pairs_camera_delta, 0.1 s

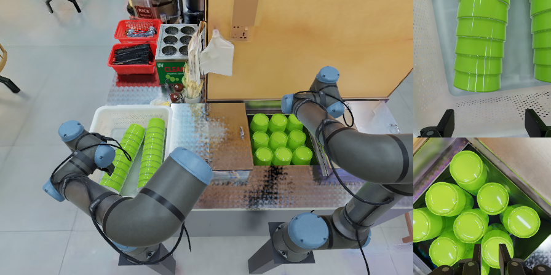R 481 -108 1198, 8 42 90, 70 62 -35, 22. L -454 153 1048, -1 56 83, 99 10 -6, 77. Camera 1188, 0 -56 -83

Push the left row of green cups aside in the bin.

R: position x=+17 y=-3 z=+76 rotation rx=-3.6 ry=+3.2 rz=+10.4 grip=+1 | L: position x=-23 y=+50 z=+35 rotation rx=-5.7 ry=+0.5 rz=+1.6 grip=+1
